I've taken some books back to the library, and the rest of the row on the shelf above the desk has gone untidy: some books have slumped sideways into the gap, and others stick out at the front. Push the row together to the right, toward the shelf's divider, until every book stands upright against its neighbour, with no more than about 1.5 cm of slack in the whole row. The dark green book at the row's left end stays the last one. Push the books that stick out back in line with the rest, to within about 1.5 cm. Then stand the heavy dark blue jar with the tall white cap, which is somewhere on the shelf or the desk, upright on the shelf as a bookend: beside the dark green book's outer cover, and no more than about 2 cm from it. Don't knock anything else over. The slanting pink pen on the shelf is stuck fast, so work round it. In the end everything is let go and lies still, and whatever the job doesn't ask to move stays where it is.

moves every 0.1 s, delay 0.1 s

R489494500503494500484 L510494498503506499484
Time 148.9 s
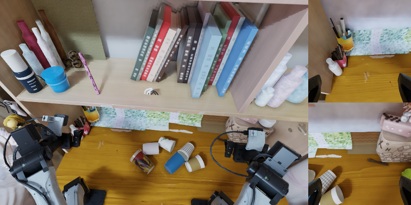C548 R590643326508554584600500490098 L413643340507552585599502490099

R479488499507488500484 L520487497506512499484
R466480499510482500472 L532480494510518497471
R457474498514477500480 L540473492513523497479
R451468497516474500470 L545469491514525496469
R448466497517472501480 L548468490514527495480
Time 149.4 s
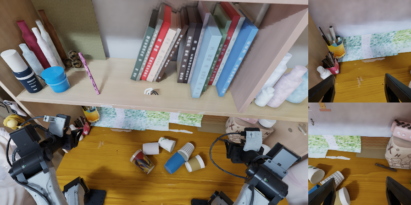C548 R582639326494547588600502506055 L421638339522544587597501475055

R447464497517472502471 L549468490514527493470
R446464496517472502481 L550467488514527493480
R446457495518473503474 L550460488515526491474
R449450496519476505483 L548453489516524490484
R455445497519481506482 L541448492515518489483
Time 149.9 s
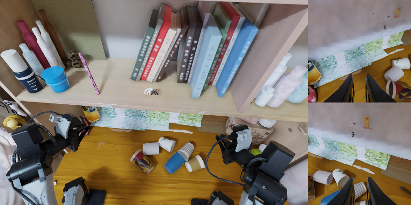C548 R562629325460531586591502541009 L439628335554529579582499443009

R463442499518488507491 L534446495514512489491
R478447501515497506500 L520452500511504491500
R490451503513503505500 L510456503510498493500
R497451505512508505500 L505457506509494493500
R497451507512509506500 L508456508508494493500
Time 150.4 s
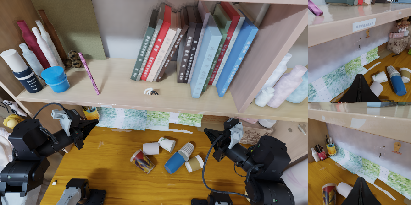C548 R549615324444517581583501556000 L451613332569514571571500430000

R494449507512509506500 L512449508509495491500
R499448509512513507500 L512443510510492490500
R504446511513517508500 L512436512511490488500
R510446512513520508500 L512432513512488487500
R513445512513523509500 L506437515511486487500
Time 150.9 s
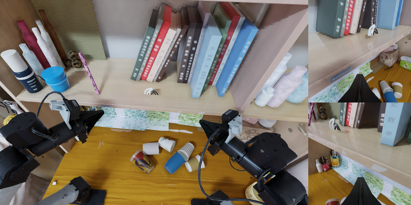C548 R541601324443507582582499557000 L462594329575500566566501425000

R516444511513525509500 L503445515510486488500
R518451509512523509500 L496463513507487491500
R522460509510522508500 L492476509505490493500
R523468508508518507500 L490485506504493495500
R519470504508514506500 L492488503504496497500
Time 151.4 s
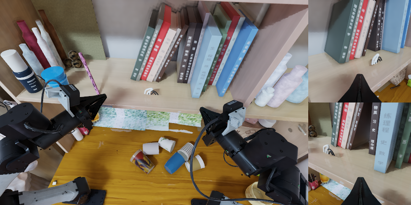C548 R540589327458496591591498542000 L464583333568489573573499432000

R514472501507510506500 L495489501503497497500
R510474500507508505500 L496491500503498498500
R509475500506507505500 L496492499503499498500
R509477500506506504500 L497494499
R509480499505504504500 L499495498
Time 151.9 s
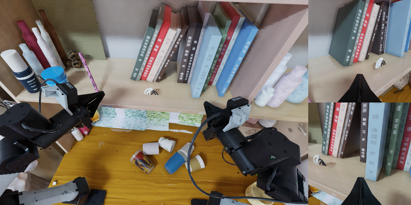C548 R541585328466491593594498534000 L463581334566486574575499434000

R509483498504503504500 L499497498
R508485497503502504500
R507486497503501504500
R506487497503501504500
R505489498503501503500
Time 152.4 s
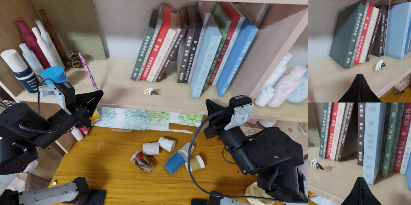C548 R543582327468489594595499532000 L462580333566485574575499434000

R503493498
R502496499
R501498499
hold
hold
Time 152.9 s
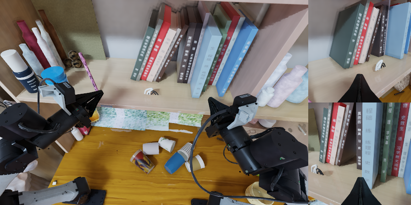C548 R544580327469486594595500532000 L462580333566485574575499433000

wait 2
L506501512498498502514
L511500523496497503506
L519500535494496505505
L526506543491497507500
L528510543490497508500
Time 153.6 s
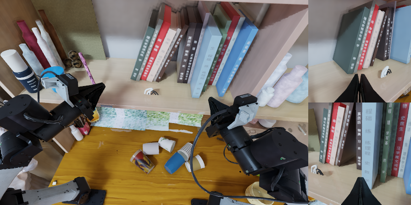C548 R544580327469486594595500532000 L466576341563488577578500437005

R501502505498501499514 L525511543489497507505
R501502510497503499509 L521509540490497506505
R501503514496504499507 L518508541490496505500
R495507512496501498500 L512509529491497504500
R492510513495500497508 L508512529491498504500
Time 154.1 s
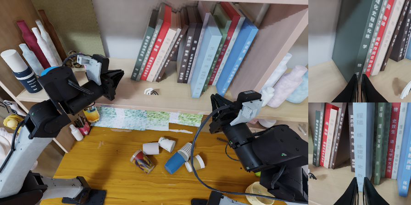C548 R546579330475487596597501526009 L476578359559501581581501441008

R492510514494501498508 L504517532490498504500
R494508516494502498505 L505519541490497505500
R494508512495501499500 L507521532490498504500
R495509513494501499509 L507526532490499505500
R496508513494501499509 L503526533490499505500
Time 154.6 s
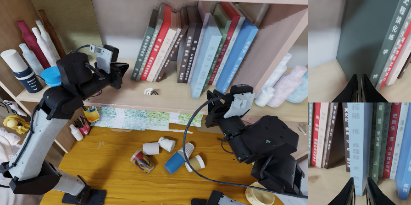C548 R545580335478492597598499522021 L478582371556511582582501443008

R498507516494503499505 L500524539490498504500
R496508512495501499500 L501520530492499503500
R495510515494502499500 L505526530491499504500
R497510517493503499500 L506527531491499504500
R498507516494503500500 L504522529493499503500
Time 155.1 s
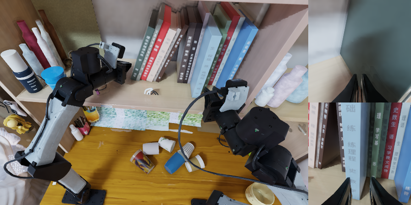C548 R546581340484496599599499516025 L478587384554520582584500445008

R497508511495501500500 L508523526493501503500
R496508505496499500500 L513523521494503503500
R497507502497499500500 L521514511497507501500
R498504500 L527510504498510499500
R499503500 L533508499499513498500
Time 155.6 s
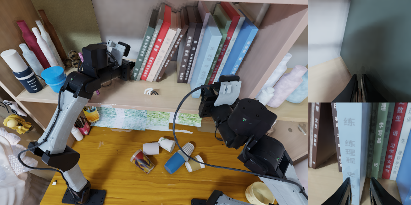C548 R545583344486500599599498514025 L480591390554524581583499445008

R499503500 L540507498499516497500
R499503500 L546507495500519496500
R499502500 L552507493500522496500
L556508491500523496500
L560509489500525495500
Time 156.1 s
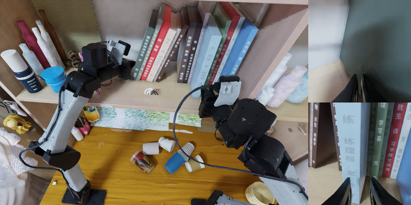C548 R545583343486502599599499514025 L481590391555522581583500444008

L563509488499526495500
L566510487499527495500
L565512487499527495540
L564514486498527496540
L568515483497529496540
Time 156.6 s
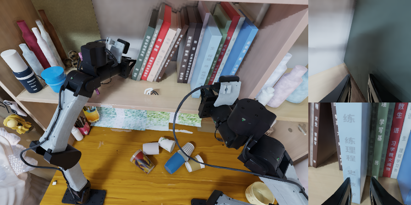C548 R545583343485502599599499515025 L478588393552519583584502447045

L575516477496531496540
L577516476496532495540
L583517473495535495528
L587519470495537495513
L587520470494537495506
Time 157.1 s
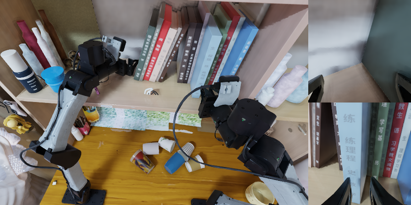C548 R545583343485502599599499515025 L475587396547518586587503451095

L587520469494537495500
L587520469494537495500
L587520469494537495500
L587520469494537495460
L587520469494537495460
L580520472494535495460
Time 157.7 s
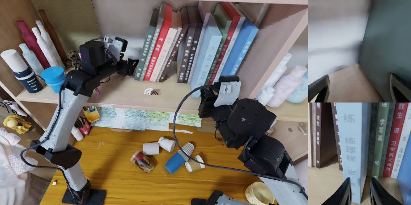C548 R545583343485502599599499515025 L480588394552518583584503446055

L570520477494531496460
L567520478494529496464
L560519483494526497484
L555519487495523497500
L557518487496524497500
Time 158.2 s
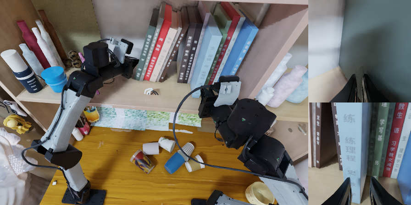C548 R545583343485502599599499515025 L484588391560517578579502439011

L561518487496525496500
L564518488497526496500
L567517487498527496500
L567517487498527496540
L566518487498527496540
L571518483497529496540
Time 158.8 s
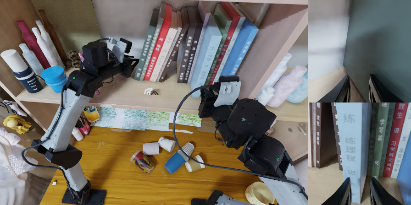C548 R545583343485502599599499515025 L481587393556516581582502443047

L579519478497533496540
L580520476496533496540
L581521473495534496525
L581523470494535497511
L581524469494535497505
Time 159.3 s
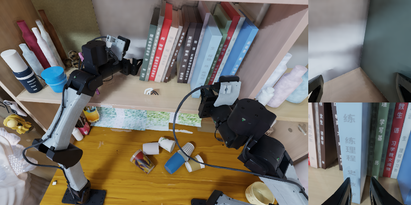C548 R545583343485502599599499515025 L481586396554513583583503445095

L580524469493535497500
L580524469493535497500
L580524469493535497500
L580524469493535497460
L580524469493535497460
L574524472493532498460
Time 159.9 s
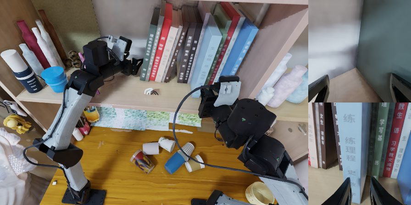C548 R545583343485502599599499515025 L485586393560513579579503439056

L566523477494528498460
L564523479494527498463
L562523484495525498483
L561523487496524498500
L564522488497524497500
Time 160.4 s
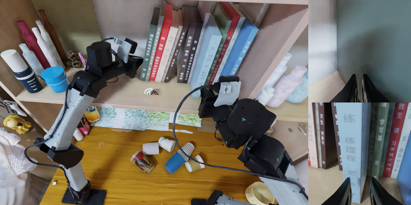C548 R545583343485502599599499515025 L490586390566513574574502433010

L569522487498526497500
L569522487498526497540
L568522487498526497540
L569524483497527498540
L571525476495529499540
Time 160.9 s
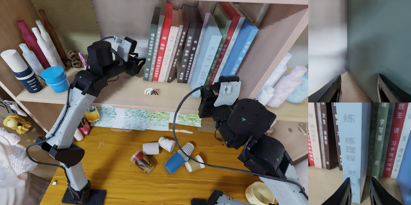C548 R545583343485502599599499515025 L489585394564510576576503435055

L571526475495529499540
L572526471494530499525
L572526468494531499510
L571526467494531500500
L571526467494531500500
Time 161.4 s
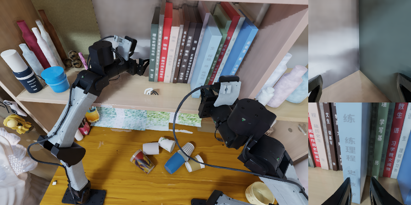C548 R545583343485502599599499515025 L489585396563509577578503437096

L571526467494531500500
L571526467494531500500
L571526467494531500500
L571526467494531500500
L500500500500500500500
hold
L504501498
L506501498
L506501497
R501500507500502500500 L506501498
R502500515500505500500 L506501497
R503500523500507500500 L506501497
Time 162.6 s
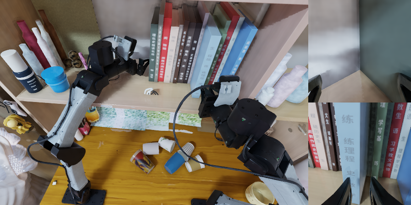C548 R546583344487501599599500513025 L489585396562509578578503437097

R503499526500507500500 L506501498
R502497528501507500500 L505501498
R502497530501507501500 L505501498
R502498532500508500500 L505501498
R502500533500508500500 L505501498
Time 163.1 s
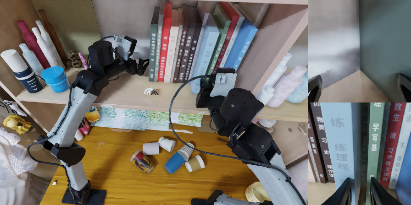C548 R546582354496500600600500504025 L489585396562509578578503437097

R502501533499507500500 L505501498
R503503534499508500500 L505501498
R501505516499504499500 L505501498
R500507496498500499500 L505501498
R498511478497497498500 L505501498
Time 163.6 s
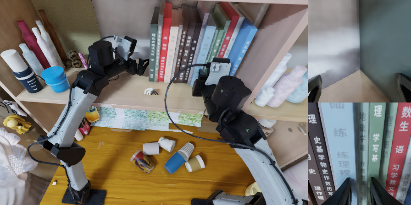C548 R547581363501499600600501499025 L489585396562509578578503437097

R499510463497495498500 L505501498
R502504463498495498500 L504501498
R512500463 L504501498
R518504468 L504501499
R525509478496505497500 L504501499
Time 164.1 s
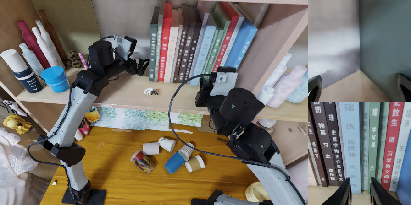C548 R547581349494498600600502506025 L489585396562509578578503437097

R534511487496510497500 L504501498
R538510494496512497500 L504501499
R537511497496513497500 L504501499
R526510503496510497500 L504501499
R515509507496507498500 L504501499
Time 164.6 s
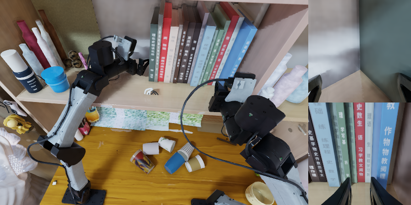C548 R559581346507499600600501493025 L489585396562509578578503437097

R507509514497506498500 L504501499
R504507517497505498500 L504501499
R502506523498506498500 L504501499
R501504528498506499500 L504501499
R501501519499504500500 L504501499
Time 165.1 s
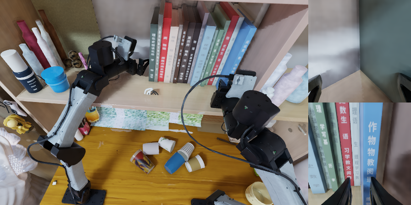C548 R562583352515500599599500485025 L489585396562509578578503437097

R502500519500504500500 L504501499
R502499517500504500500 L504501499
R502499517500504500500 L504501499
R501498512 L504501499
R502499510 L504501499
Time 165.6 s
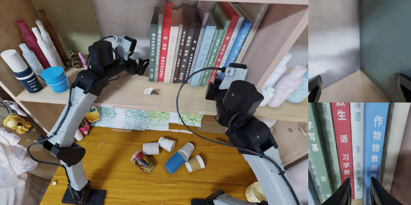C548 R562584360519502598598499481025 L489585396562509578578503437097

R502499509500502500500 L504501499
R502499510 L504501499
R502499510500502500500 L504501498
R502500511499502500500 L504501499
R501500511499502500500 L504501499
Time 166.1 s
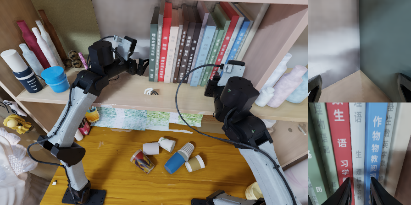C548 R562584363522501598598500478025 L489585396562509578578503437097

R501500508 L504501499
R500501505 L504501499
R500501504 L504501499
R500501504 L504501499
R500501504 L504501499
R500501504 L504501498
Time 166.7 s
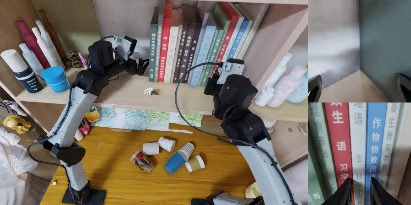C548 R563583364522501597597499478025 L489585396562509578578503437097

R500501503 L504501499
R500502502 L504501499
R500502502 L504501499
R500502502 L504501498
R500502502 L504501499
R500502502 L504501499
R500501502 L504501498
R500501502 L504501499
L504501499
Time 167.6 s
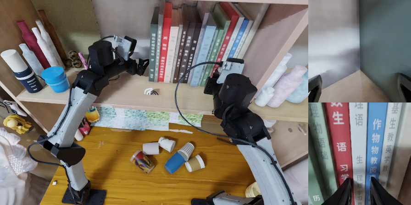C548 R563583365523502597597499477025 L489585396562509578578503437097

L504501499
R496499490501499500500 L497499491500501498480
R492499479501497500500 L491496483500500497480
R485499468501493499500 L482493474500498496471
R482496455503490499500 L471488470500496495482
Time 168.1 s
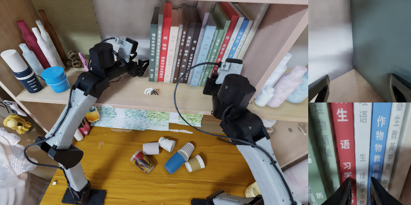C548 R559585364520503598598499480025 L491586391566509574575502433070

R490492455504492500500 L467485478501493495490
R495492459504492500500 L461481479503490495500
R496495466503492498500 L461482478503489495500
R491499470501490497500 L463488476502489496500
R489499471501489497500 L460486475503488496495
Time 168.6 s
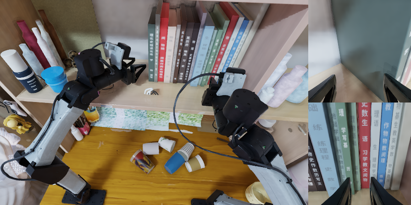C548 R553582350506498600600502494025 L487582374571504570570500429061

R490499472502489497500 L458485475504487495495
R491500472502488497500 L457486476503486495500
R491500472502488496500 L454488478503485496500
R490497472503487497500 L451490480502484496500
R489498473503486497500 L449495483501484497500
